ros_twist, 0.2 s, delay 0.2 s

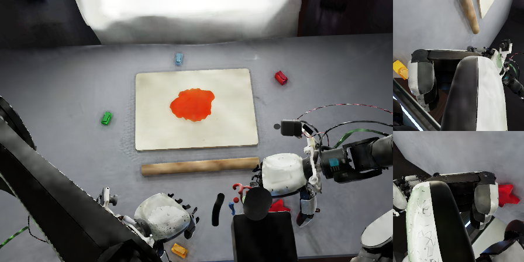R 178 -105 27, -75 24 -62, -33 -94 3, 78, tips 39 126 71, 42 23 80, 27 74 5, 42 71 -8, 54 69 -23. L 109 117 50, -24 -20 -95, 82 -56 -8, 59, tips 1 -112 82, -1 -27 83, 20 -69 19, 39 -66 14, 58 -65 9. Camera -102 93 1013, 45 -3 -89, -7 -100 0

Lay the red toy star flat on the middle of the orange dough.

right_twist: {linear: {x: 0.002, y: -0.004, z: -0.028}, angular: {x: -0.01, y: -0.01, z: 0.01}}
right_gripper: {position: 0.084}
right_thumb: {thumb_x: 0.000, thumb_y: 0.000, thumb_z: 0.000}
right_index: {index_x: 0.000, index_y: 0.000, index_z: 0.000}
right_middle: {middle_x: 0.000, middle_y: 0.000, middle_z: 0.000}
right_ring: {ring_x: 0.000, ring_y: 0.000, ring_z: 0.000}
right_little: {little_x: 0.000, little_y: 0.000, little_z: 0.000}
left_twist: {linear: {x: -0.002, y: -0.002, z: 0.004}, angular: {x: 0.00, y: 0.00, z: 0.00}}
left_gripper: {position: 0.065}
left_thumb: {thumb_x: 0.000, thumb_y: 0.000, thumb_z: 0.000}
left_index: {index_x: 0.000, index_y: 0.000, index_z: 0.000}
left_middle: {middle_x: 0.000, middle_y: 0.000, middle_z: 0.000}
left_ring: {ring_x: 0.000, ring_y: 0.000, ring_z: 0.000}
left_little: {little_x: 0.000, little_y: 0.000, little_z: 0.000}
